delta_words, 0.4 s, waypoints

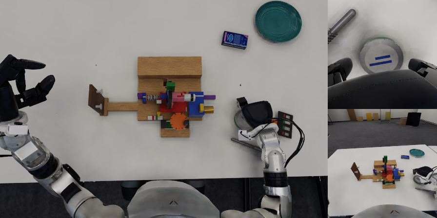R 281 802 147, 0 100 0, -42 0 91, 86, tips -24 31 118, -27 132 119, -53 46 56. L -235 442 177, 80 15 57, -17 -87 47, 23, tips 7 68 123, 12 106 121, 51 52 62. Camera 832, 0 98 22, 100 0 0

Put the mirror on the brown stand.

R right 1 down 23 away 1 tipaway 0 open 7t500501500i500499500 L right 0 tipaway 0 open 6t500501500i500499500
